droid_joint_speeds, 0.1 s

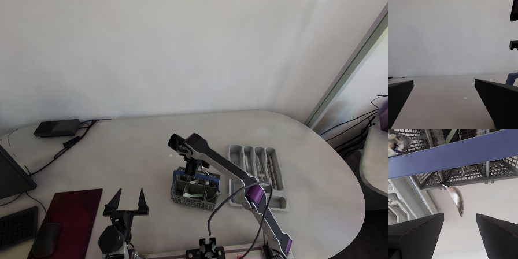R joints 48 130 136 -91 23 -106, 354 -14 214, 34 -22 -91, 46 89 -4, 45. L joints 4 0 2 -1 8 0, 236 284 224, 100 -6 3, -6 -100 -2, 87. Camera -56 38 906, 66 -4 -75, -8 -100 -2

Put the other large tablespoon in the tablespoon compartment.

[-0.06, -0.02, -0.32, 0.33, -0.13, -0.07, 0.66, 0.00, 0.00, 0.00, 0.00, 0.00, 0.00, 0.00]
